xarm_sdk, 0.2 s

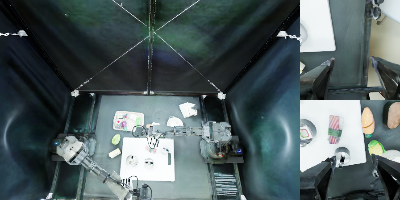R 33 -41 148, 1 0 -100, 98 -17 1, 61. L -256 122 144, 1 2 -100, -100 1 -1, 61. Camera -211 12 1240, 43 -2 -90, 1 -100 2
right.set_servo_cartesian([33.3, -40.8, 148.3, 179.6, 0.2, 80.0])
right.set_gripper_position(832)
left.set_servo_cartesian([-256.0, 122.4, 143.7, -179.5, 1.1, -90.5])
left.set_gripper_position(838)

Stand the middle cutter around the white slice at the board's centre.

right.set_servo_cartesian([32.4, -41.8, 151.2, 179.6, 0.1, 80.1])
right.set_gripper_position(850)
left.set_servo_cartesian([-256.2, 122.6, 143.7, -179.6, 1.1, -90.5])
left.set_gripper_position(843)
